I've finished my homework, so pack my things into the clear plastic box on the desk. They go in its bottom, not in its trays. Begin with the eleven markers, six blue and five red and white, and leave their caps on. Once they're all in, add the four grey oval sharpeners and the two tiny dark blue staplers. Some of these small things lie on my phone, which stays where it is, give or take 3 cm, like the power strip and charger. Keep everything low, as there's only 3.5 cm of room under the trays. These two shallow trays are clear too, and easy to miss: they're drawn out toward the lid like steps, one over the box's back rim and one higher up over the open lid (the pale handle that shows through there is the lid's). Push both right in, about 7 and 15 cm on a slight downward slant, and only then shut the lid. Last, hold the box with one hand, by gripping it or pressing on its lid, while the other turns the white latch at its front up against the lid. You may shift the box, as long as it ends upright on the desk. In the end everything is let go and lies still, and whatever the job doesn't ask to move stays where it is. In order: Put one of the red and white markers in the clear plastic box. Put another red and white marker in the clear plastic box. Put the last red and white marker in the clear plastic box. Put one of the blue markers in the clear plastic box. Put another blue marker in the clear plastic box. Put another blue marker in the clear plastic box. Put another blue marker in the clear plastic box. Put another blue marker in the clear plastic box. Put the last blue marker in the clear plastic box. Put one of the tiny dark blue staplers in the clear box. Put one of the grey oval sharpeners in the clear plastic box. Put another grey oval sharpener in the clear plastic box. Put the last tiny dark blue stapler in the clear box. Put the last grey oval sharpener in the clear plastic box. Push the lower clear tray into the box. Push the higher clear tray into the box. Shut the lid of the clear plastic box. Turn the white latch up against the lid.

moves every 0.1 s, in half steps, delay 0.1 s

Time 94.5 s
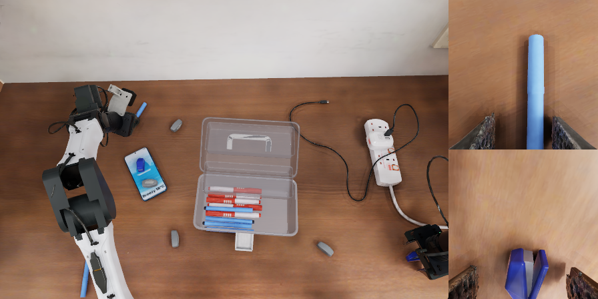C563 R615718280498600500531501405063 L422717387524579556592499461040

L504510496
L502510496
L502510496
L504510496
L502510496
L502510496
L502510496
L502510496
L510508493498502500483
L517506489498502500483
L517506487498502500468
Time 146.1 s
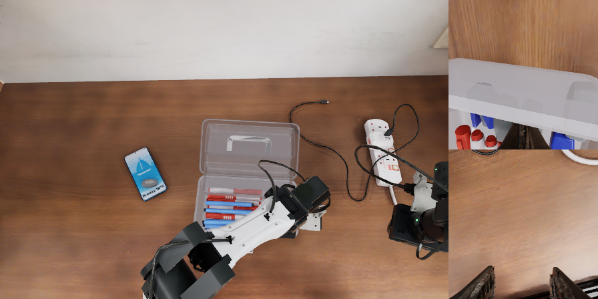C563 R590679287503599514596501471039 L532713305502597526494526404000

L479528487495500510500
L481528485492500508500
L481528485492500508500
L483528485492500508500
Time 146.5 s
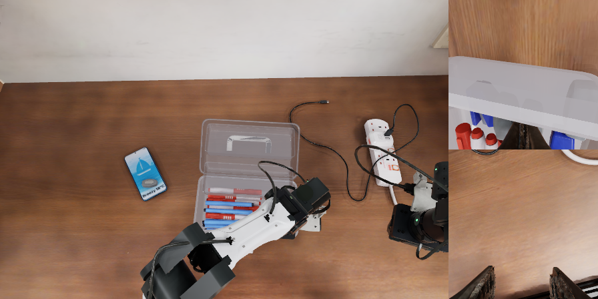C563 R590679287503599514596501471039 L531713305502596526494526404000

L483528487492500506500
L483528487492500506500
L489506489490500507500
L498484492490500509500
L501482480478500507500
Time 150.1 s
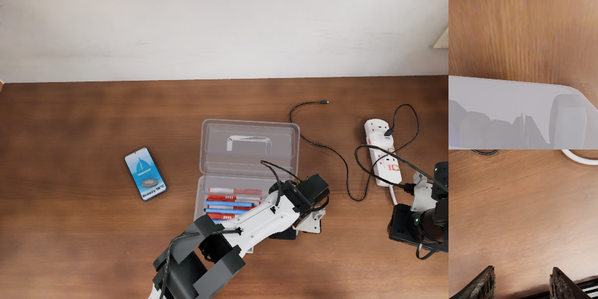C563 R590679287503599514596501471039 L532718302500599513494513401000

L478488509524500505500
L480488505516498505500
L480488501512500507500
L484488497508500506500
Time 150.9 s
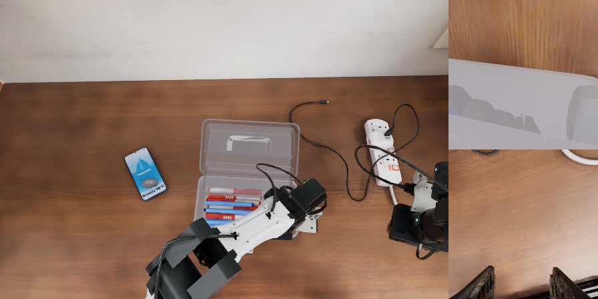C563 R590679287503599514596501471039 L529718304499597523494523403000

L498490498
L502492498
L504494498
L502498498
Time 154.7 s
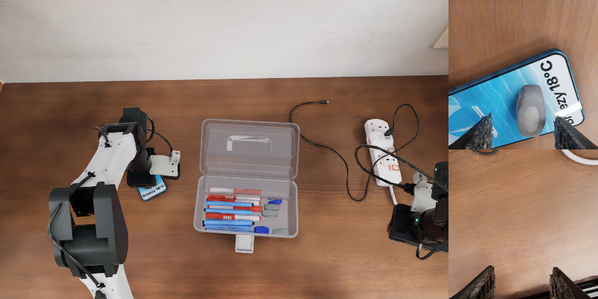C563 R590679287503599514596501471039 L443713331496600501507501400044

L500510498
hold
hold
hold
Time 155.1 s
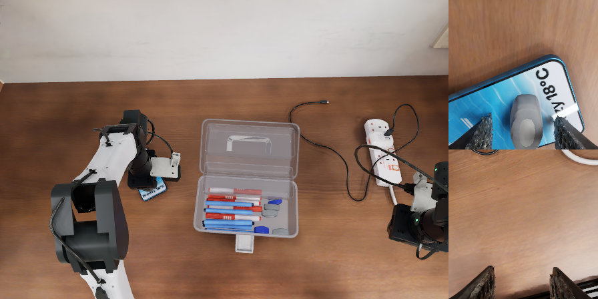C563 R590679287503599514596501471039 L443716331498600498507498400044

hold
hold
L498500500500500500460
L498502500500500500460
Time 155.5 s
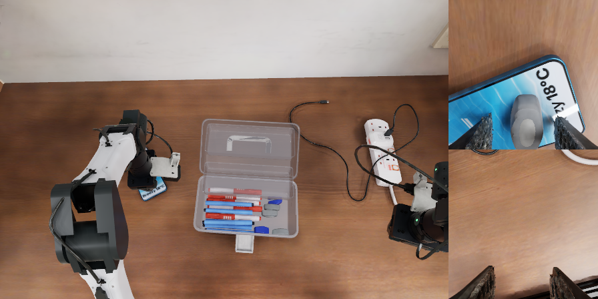C563 R590679287503599514596501471039 L443716331499600498507498400032

L502468498500500500480
L506436498500500500482
L542396490502502500482
L576364494512504501482
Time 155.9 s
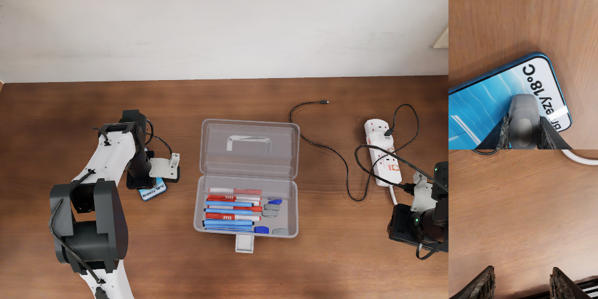C563 R590679287503599514596501471039 L444714328499600493507493400019

L613354486518504501490
L637358483520504501490
L645380468516500499490
L646398462514498499490
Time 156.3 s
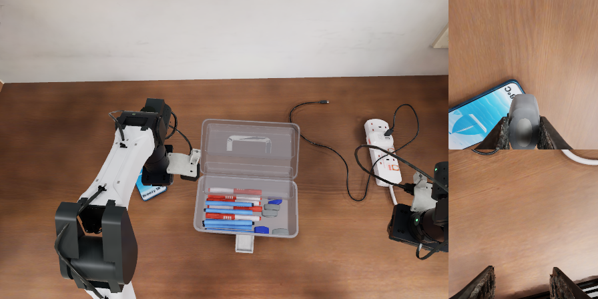C563 R590679287503599514596501471039 L461696324498600495500495400019

L652422456514496497490
L656440454514496497490
L658458448512494497490
L657470446512494497490
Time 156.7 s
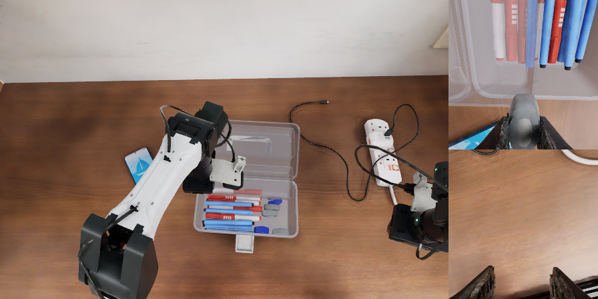C563 R590679287503599514596501471039 L486689316497600498494498400019

L655482446510492497490
L656494448508492500490
L648514450506492502490
L640524453506492502490
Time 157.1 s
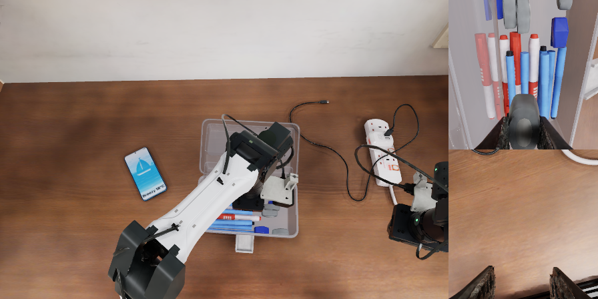C563 R590679287503599514596501471039 L514688306499600502490502400019

L599552471506490502490
L561576487506490502490
L530584498506490504490
L508588496500492508490
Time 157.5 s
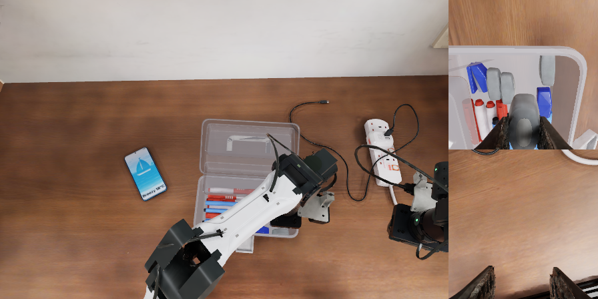C563 R590679287503599514596501471039 L532698301501600503491503400019

L504576496500494508490
L504564496502496506490
L502538494504498506490
L500518492502498506490
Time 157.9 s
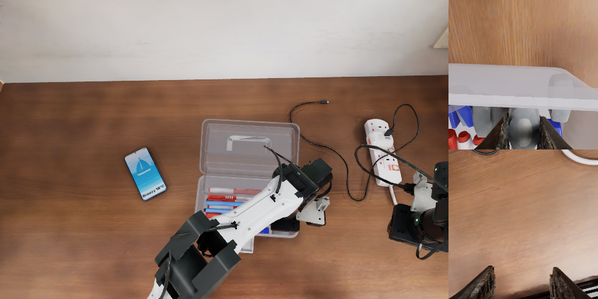C563 R590679287503599514596501471039 L533711302500600502494502400019

L500504494504500506490
L500502496504500504490
L500502496504500504490
L500502496504500504490
L500500496
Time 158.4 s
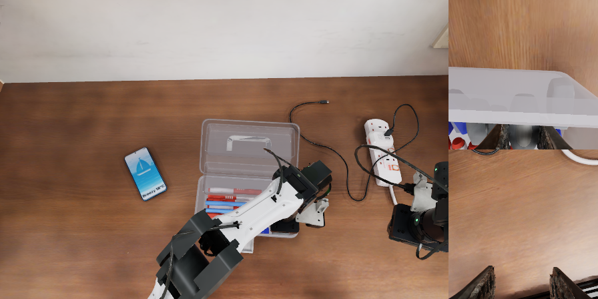C563 R590679287503599514596501471039 L533712302499600502494502400019

hold
hold
hold
hold
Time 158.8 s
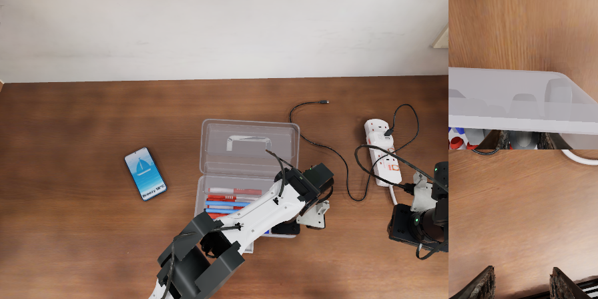C563 R590679287503599514596501471039 L533712301498600503494503400019

hold
hold
L502498500500500500514
L502498500500500500507
L502498500500500500505
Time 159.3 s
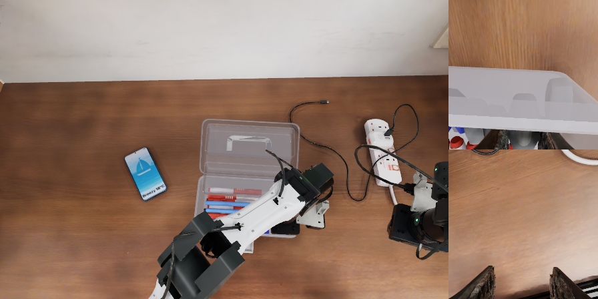C563 R590679287503599514596501471039 L532712301498600503494503400024

hold
hold
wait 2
L496472500
L492446500
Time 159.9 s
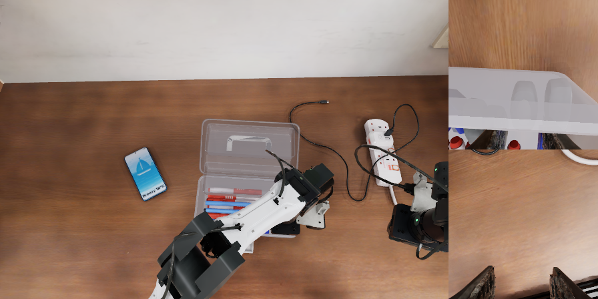C563 R590679287503599514596501472039 L532712301497600503494503400026

L492406502
L496370508506500492500
R467502514498480498500 L473348517509498482493
R435506527494460496500 L449340525511498471493
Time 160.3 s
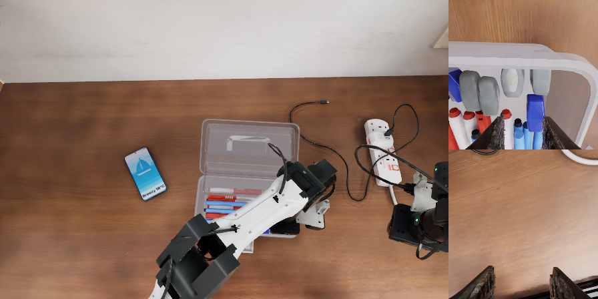C563 R589679287503599514596501472039 L529703299493600500494499400025

R392510548490430493491 L402376533506496464491
R369514563487414491491 L368422533502494456494
R358510575489404489489 L349464524496498454492
R356506580491400488493 L351480516492502452495
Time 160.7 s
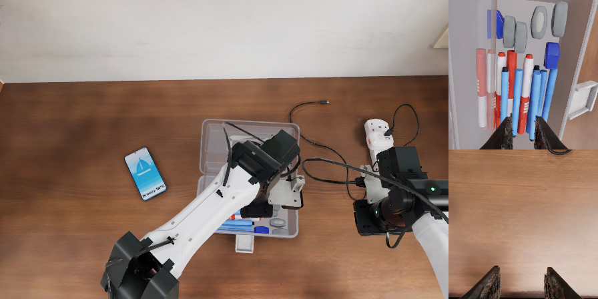C563 R571682293500600508599499512029 L512685305509599505502505400013

R354506580493398490490 L363482519493506448495
R350508580494396492493 L373482529495510444500
R348508578494392494490 L393490554502510432494
R348510574492390494493 L408498575508508421500
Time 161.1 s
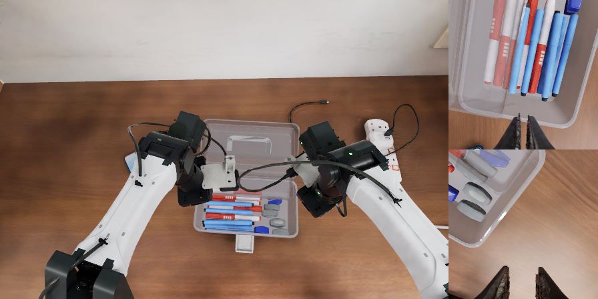C563 R545684307501600503578497563016 L484684312530595502511498401002

R349512570490390497493 L439516599513506409500
R351514568492390500500 L462524624519502399500
R379514554492408502494 L487516641527500394500
R402512539492424504500 L498510648530496392500
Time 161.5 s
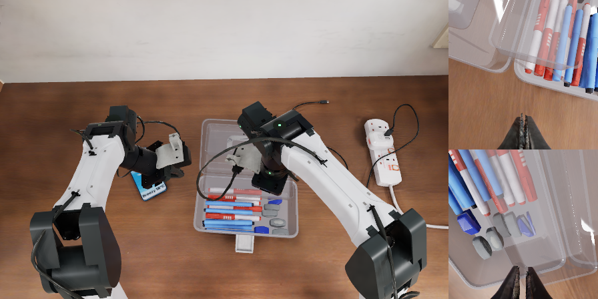C563 R524685318503600500539499592004 L469690326560580504516493401000

R441506521494452504500 L513510640529494406500
R467504512496472504500 L518512625526494419500
R482504501496486504500 L530514607521494433500
R486504499496492504500 L535520596515494443500
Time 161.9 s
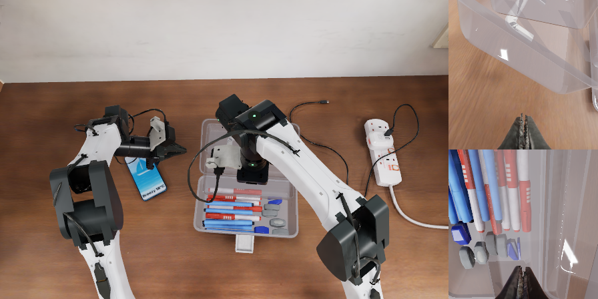C563 R513686324503600499509501600000 L468702351589544515518498402000

R488508497496496502500 L536518570504496454500
R488508497 L539514548494500460500
R488506499 L529498525490502470500
R492506496 L514486509491502476500
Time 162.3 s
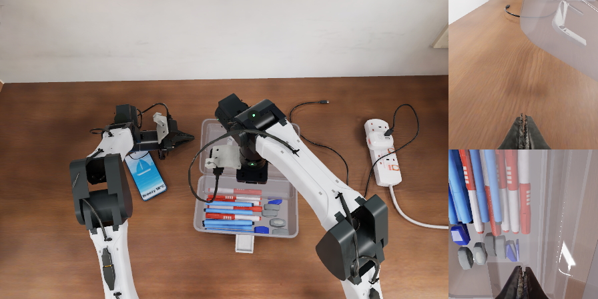C563 R512687324502600498507502600000 L472709364594527520521502402000

R496502498 L502478502495502482500
L500480502499502486500
L498482502501502490500
L498484502503502490500
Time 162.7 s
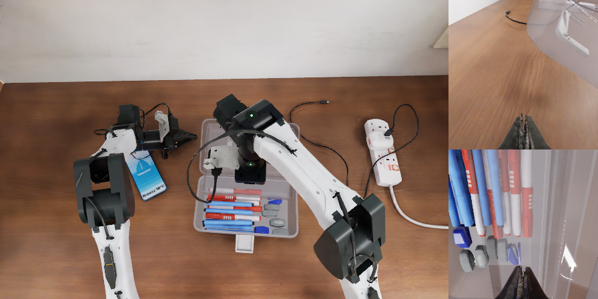C563 R511687324501600497507503600000 L473709365595523520521497402000

L498488500504502492500
L498496498
hold
hold
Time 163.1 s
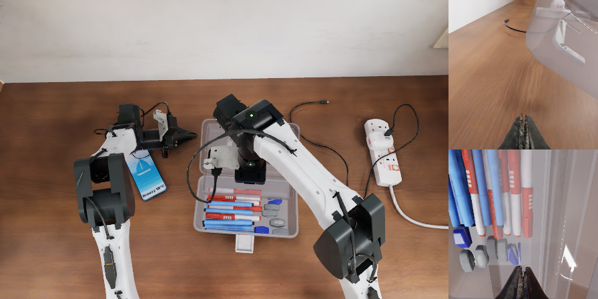C563 R511687324501600497507503600000 L474707365596519519520497402000

hold
hold
R500528498
R500554498
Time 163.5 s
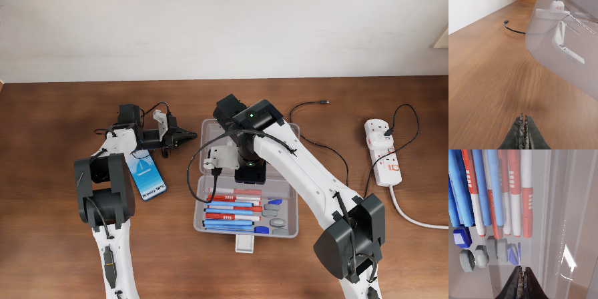C563 R511687324501600497507503600000 L474707365596519519519497402000

R503570476
R506562458
R503534442
R501504434
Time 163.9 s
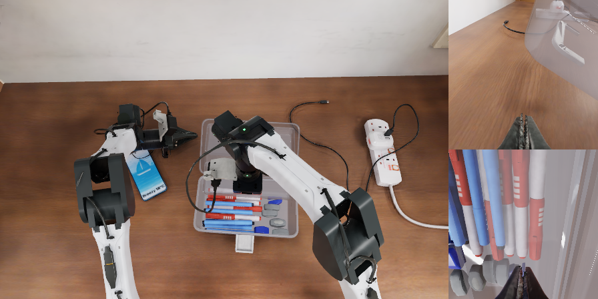C563 R510701321503600494505506600000 L474707365596519519519498402000

R502504428506504504500
R504516416
R506516422
R506512432
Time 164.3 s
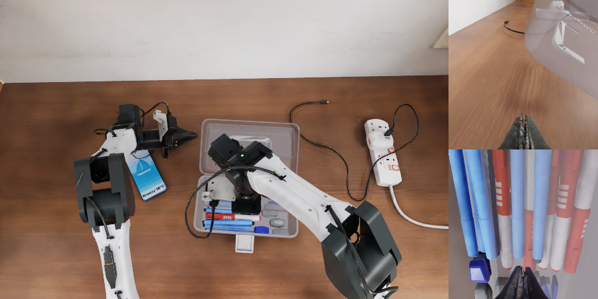C563 R509705310502600496504504600000 L474707365596519519519498402000

R507504448
R508500456502506502500
R508494470
R507490482
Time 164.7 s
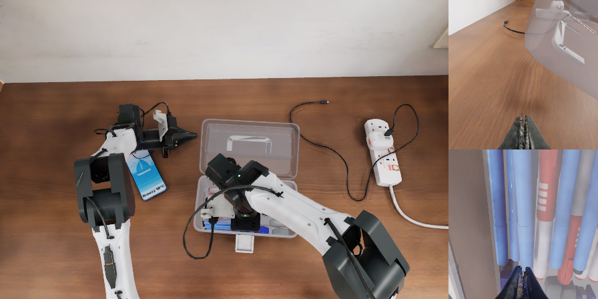C563 R509708302502600495505505600000 L474707365596519519519498402000

R507490486
R507490488
R507490488
R507490488
